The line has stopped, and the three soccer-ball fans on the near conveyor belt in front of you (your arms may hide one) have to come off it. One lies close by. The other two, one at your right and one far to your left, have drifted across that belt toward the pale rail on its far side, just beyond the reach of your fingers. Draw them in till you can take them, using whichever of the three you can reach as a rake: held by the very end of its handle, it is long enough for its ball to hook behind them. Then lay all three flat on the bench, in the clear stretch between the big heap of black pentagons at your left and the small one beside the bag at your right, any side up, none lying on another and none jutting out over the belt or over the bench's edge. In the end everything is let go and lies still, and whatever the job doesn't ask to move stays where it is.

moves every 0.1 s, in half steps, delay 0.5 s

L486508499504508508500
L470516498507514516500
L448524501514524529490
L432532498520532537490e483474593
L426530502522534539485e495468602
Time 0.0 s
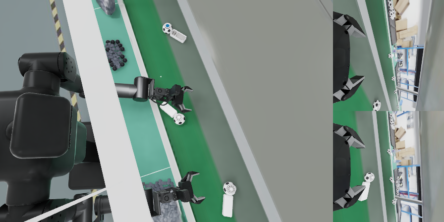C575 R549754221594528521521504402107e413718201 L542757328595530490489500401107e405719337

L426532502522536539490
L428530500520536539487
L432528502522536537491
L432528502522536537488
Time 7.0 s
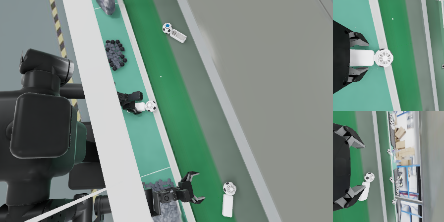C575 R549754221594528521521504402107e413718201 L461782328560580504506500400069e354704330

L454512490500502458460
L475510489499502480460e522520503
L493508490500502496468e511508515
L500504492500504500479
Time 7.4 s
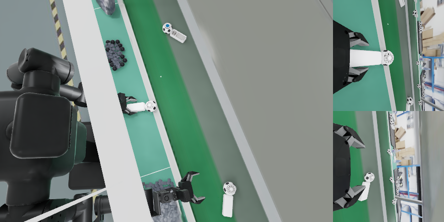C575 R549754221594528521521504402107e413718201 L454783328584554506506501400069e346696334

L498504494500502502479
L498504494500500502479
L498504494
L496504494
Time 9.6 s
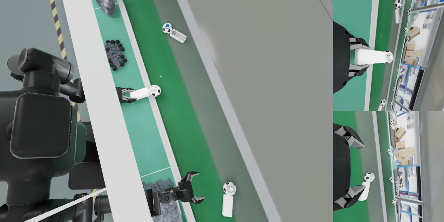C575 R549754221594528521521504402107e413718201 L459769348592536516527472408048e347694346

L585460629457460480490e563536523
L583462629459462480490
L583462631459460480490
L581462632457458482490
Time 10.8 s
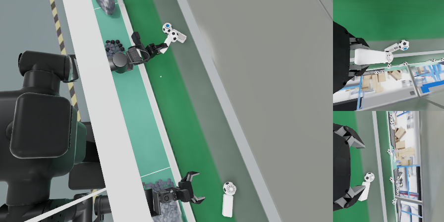C575 R549754221594528521521504402107e413718201 L502759422572546552546412514048e389711355

L530474546488486491490
L513482519496494496490
L502490506
L500494506
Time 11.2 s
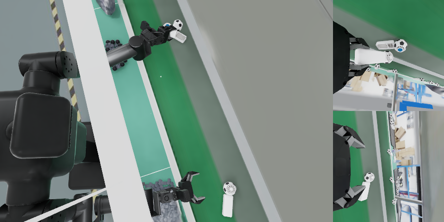C575 R549754221594528521521504402107e413718201 L516755446562556555528418551048e413709361

L500492506
L500492506
L500492504
L500494502
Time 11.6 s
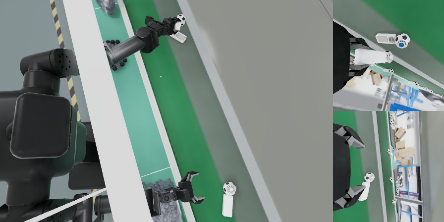C575 R549754221594528521521504402107e413718201 L520753450561557555523421557048e423704364

hold
hold
hold
L500518504
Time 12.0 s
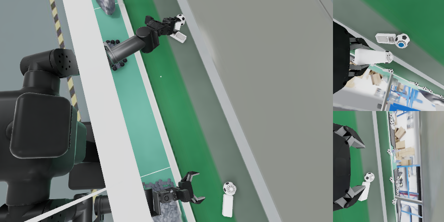C575 R549754221594528521521504402107e413718201 L519752451560557556522421557048e423704364

L498536508
L498560508496498500490
L498574506496496500490
L478564491496506502490
L461546478496516502490
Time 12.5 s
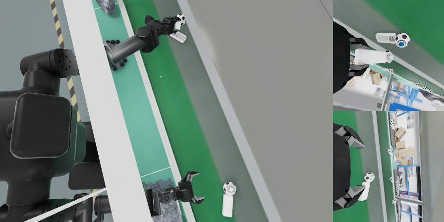C575 R549754221594528521521504402107e413718201 L520752452561556556522420556048e424704364

L425526478500526502490
L403516475500534504490
L387516474500536508490
L385516474500534508490
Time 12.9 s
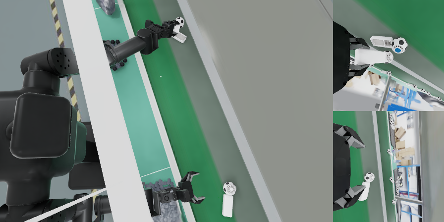C575 R549754221594528521521504402107e413718201 L518765452561557554522422558048e424703365

L387514472498536508490
L391510470498538508490
L393508472500540506490e432468528
L394510468500540506490
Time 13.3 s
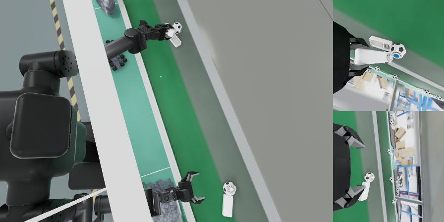C575 R549754221594528521521504402107e413718201 L505765446572557538534422553048e408705368

L413510477500530506490
L435506485500522506490
L464504492500512504490
L484506499
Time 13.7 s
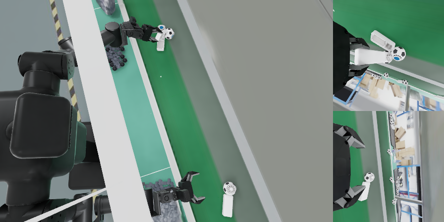C575 R549754221594528521521504402107e413718201 L486766438579559516549423541048e391701373

L494506498
L496504498
L496504498
L496504498
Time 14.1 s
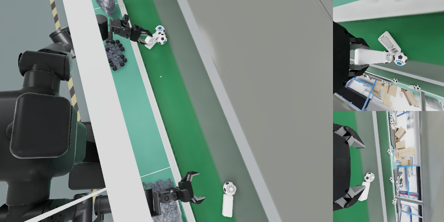C575 R549754221594528521521504402107e413718201 L474766435579561502557425533048e385696377

L498504498
hold
hold
hold
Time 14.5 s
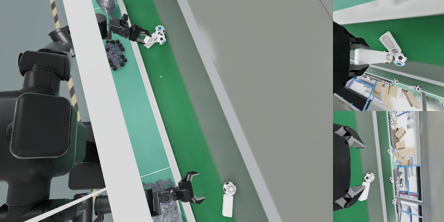C575 R549754221594528521521504402107e413718201 L473766435579562502558425532048e385696378

hold
L500478496
L500458494
L501422480502500498490
L498404468504502498490
L498430424518512495490
L498470390530518494490
L497504362530520496490
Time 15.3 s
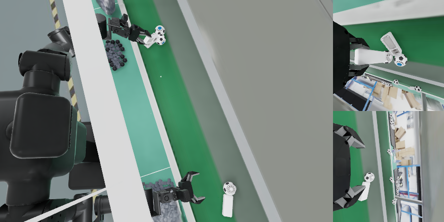C575 R549754221594528521521504402107e413718201 L473763434578562502558426533048e381696375

L499512362532520494490
L502516356532522494490
L502516356530522496490
L504514356530522494490
